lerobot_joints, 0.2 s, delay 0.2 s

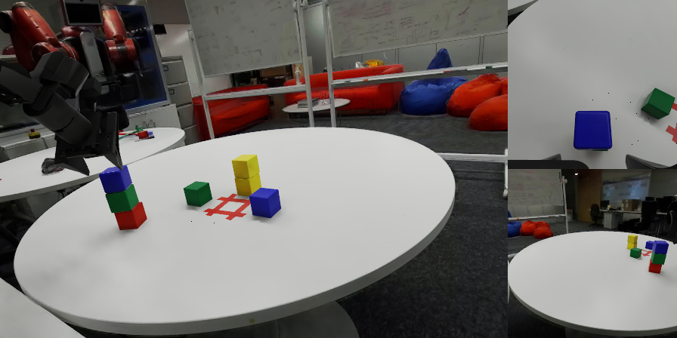R joints 3 83 63 -26 -23 -21, 370 72 166, 62 42 -66, 56 -83 0, 74. Camera 45 -583 328, 75 57 -32, 55 -82 -16
{"j1.pos": 3.1, "j2.pos": 82.6, "j3.pos": 63.0, "j4.pos": -26.0, "j5.pos": -22.9, "j6.pos": -21.4, "grip.pos": 100}

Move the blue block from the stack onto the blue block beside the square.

{"j1.pos": 5.7, "j2.pos": 88.8, "j3.pos": 62.0, "j4.pos": -18.3, "j5.pos": -21.2, "j6.pos": -19.6, "grip.pos": 100}
